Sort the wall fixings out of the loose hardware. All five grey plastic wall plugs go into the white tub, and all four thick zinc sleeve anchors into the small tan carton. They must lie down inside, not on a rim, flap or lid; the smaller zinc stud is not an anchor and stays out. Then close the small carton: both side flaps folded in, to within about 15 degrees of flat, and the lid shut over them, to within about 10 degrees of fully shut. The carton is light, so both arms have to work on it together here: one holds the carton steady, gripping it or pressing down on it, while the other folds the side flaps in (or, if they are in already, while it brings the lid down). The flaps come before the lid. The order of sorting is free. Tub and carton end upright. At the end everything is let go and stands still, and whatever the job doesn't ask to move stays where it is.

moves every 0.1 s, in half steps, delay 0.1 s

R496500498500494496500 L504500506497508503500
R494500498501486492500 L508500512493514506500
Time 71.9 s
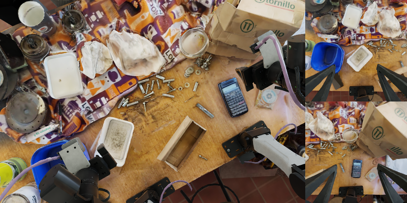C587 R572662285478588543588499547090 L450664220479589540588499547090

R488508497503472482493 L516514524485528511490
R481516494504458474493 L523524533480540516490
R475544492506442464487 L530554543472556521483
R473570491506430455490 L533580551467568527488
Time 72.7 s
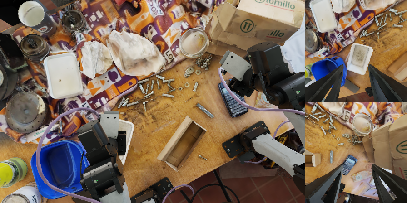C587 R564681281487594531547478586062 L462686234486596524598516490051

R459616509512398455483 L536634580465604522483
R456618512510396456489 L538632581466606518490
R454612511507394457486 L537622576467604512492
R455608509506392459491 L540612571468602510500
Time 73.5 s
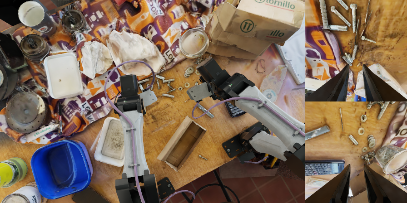C587 R552718279501598522441483579029 L476726257488599502544507411028

R472552495491410470500 L505536504491524501500
R476546494492420473500 L504528500494514500500
R480536500494438482500 L503516497496510500500
R482534501496452488500 L503512493494506500500
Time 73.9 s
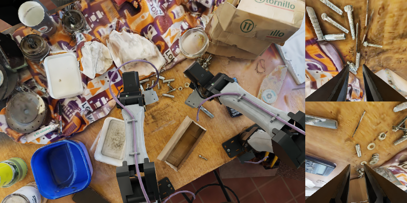C587 R547727277506598518412497547029 L476731259488599502534506406028

R488530502498470490500 L504512486492504499500
R494526500499482493500 L504512484492504499500
R499516497498490495500 L504512484491504501500
R504510495498494495500 L503512482489504500500
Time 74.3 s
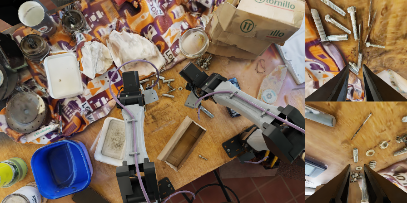C587 R545731278506598519406499535029 L476731260488599503533507406028

R508508492498494495500 L505512483489502500500
R508510490496496494500 L502508484492502499500
R509510489496496494500 L503502488
R512510488494496493500 L500498494
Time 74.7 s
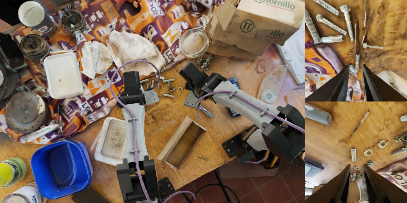C587 R544731279505598520406498534029 L477733259488599500531504405028

R512510488496496494500 L500498494
R509508489496498494500
R508504490498498495500
R504502495
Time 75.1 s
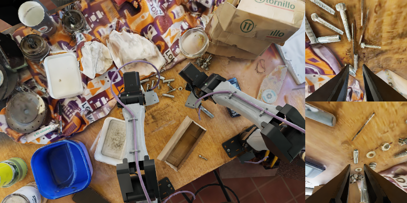C587 R545732278506598519405500532029 L477733258488599499531503405028

R503500497 L499496502
L499496502
L499496502
L498496504
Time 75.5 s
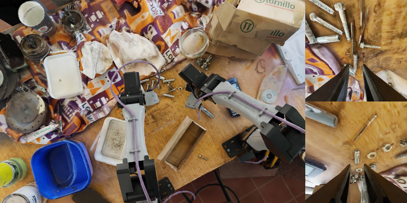C587 R545732278507598519405501532029 L477733258488599499531502405028

L498496504
L498496504
L498496504
L498496504
L500496504
L500496504
L500496504
L498496504
L499496502
L499496502
L501496503
R499506502 L498502504
R498514504 L497508503
R498522504 L497516503
R497526507 L499524502
R494522508 L500528500
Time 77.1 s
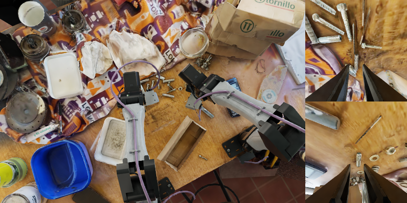C587 R546735277509598517405503532029 L477733259488599500531504405028

R494516510 L500530496
R493512512 L500530496
R494512510 L501532492
R494512510 L501534492
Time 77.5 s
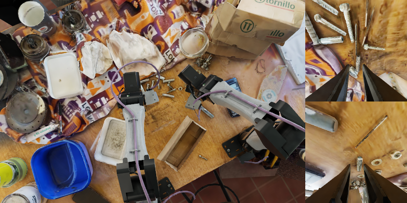C587 R546737277509598517405503532029 L477734259488599502531506405028

R494510508 L500534489494500500500
R494510508 L500534489494500500500
R497510507 L501532487492500499500
R497510507 L501532487492500499500
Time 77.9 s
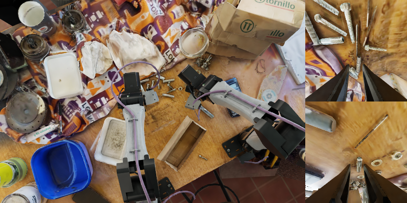C587 R546738277509598518405503532029 L476735260487599503531507405028

R498510506 L501530487492500499500
R498510506 L500530489492500499500
R498510506 L500526489492500499500
R498510506 L501518492
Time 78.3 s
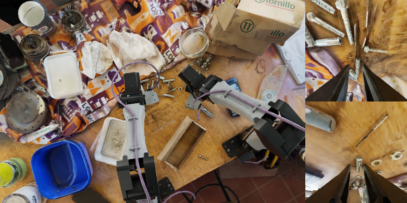C587 R546738277508598518405502532029 L477737259488599501531505405028

R498510506 L500508496
R498510506 L500508496
R498506506499500502493 L500504496497500501494
R498502506499500502493 L500502496497500501494
R498500504499500502485 L500502496498500499485
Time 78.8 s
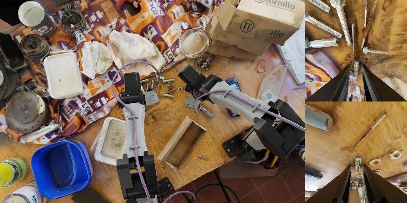C587 R546738278508598519405501532025 L477738259488599500531504405024

R500500500497500501488 L501502498500500500488
R500502500498500499494 L501502498500500500494
hold
hold
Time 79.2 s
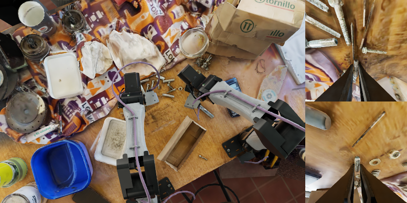C587 R545738278507598519405501532012 L477738258488599499531503405012

hold
R500500500498500499488 L500502500500500500488
R500500500498500499488 L500502500500500500488
R500500500498500499490 L500500500500500500492
R500500500497500501490 L500500500500500500492
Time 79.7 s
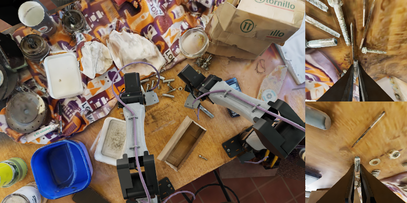C587 R545738278508598519405501531011 L477738258488599499531503405009

R499500497499500502490 L500502500500500500492
R498486499 L501498498
R500470500 L502496494
R499436493 L503488493
R493404491 L504478491
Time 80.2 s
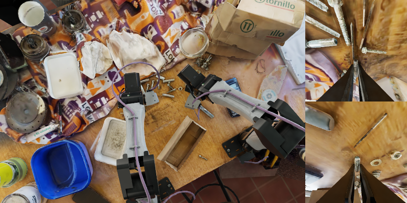C587 R546737277509598517405504531011 L477738258488599500531503405009

R483366473502506510490 L502458490
R481348453502510512490 L500438489
R480346424498512510490 L493408475501484498492
R487354406494516508490 L483378469506472496492
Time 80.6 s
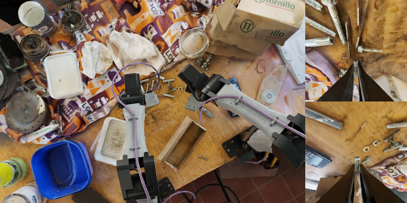C587 R543719275506598519405500532011 L477736256488599497531501405009

R491378392492520510490 L467368449511454494492
R492400384491524511490 L456374429512440492492
R488432367488528512490 L452408406508436490492
R481452358489532515490 L456440388504436486492
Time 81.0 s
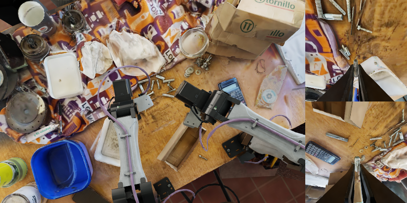C587 R538702259502599517406496535011 L470720249489599500550506413009

R474482344490536520490 L465480397502438486492
R468504339488540523490 L472500417504442486492
R472536354488542523490 L482532445505442487492
R467554376488542523490 L486554466508440490492
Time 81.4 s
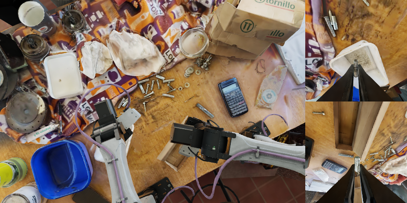C587 R534701234500599513409494541011 L463720231495600495574500433009

R464572409492540525490 L490556487511446494492
R458584428492534525490 L490550502513454495492
R460596455493526523490 L491534516514466497492
R460600470493520523490 L493524517512474496492
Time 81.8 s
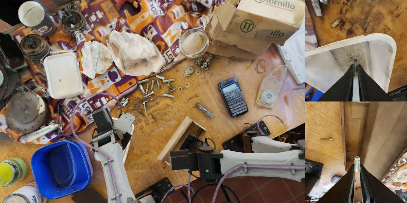C587 R534715219499599511415493552011 L462730225499600494588498452009

R458580482494514524490 L495508517510482498492
R457560484494510524490 L496498516507488499492
R454534485494506524490 L497494512505492498492
R462520488495504522490 L499492508505492498492
